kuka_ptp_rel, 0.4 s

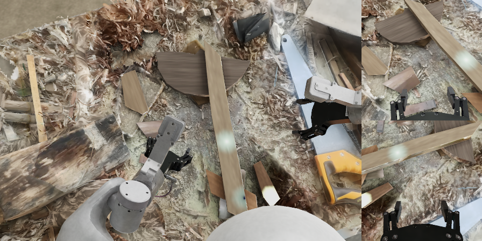R joints -14 102 -25 -115 56 5 28, 317 -267 162, 27 55 -79, 90 -44 0, 70. L joints -15 46 54 -128 -62 48 32, 334 44 138, 51 -44 -74, -65 -76 0, 70. Camera 127 79 1162, 25 -7 -97, -27 -96 0

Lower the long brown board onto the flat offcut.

R: GRIP(70.6)
L: PTP_REL {A1 -2.01, A2 2.00, A3 1.57, A4 -0.09, A5 -1.12, A6 -1.26, A7 -1.00}
L: GRIP(70.6)
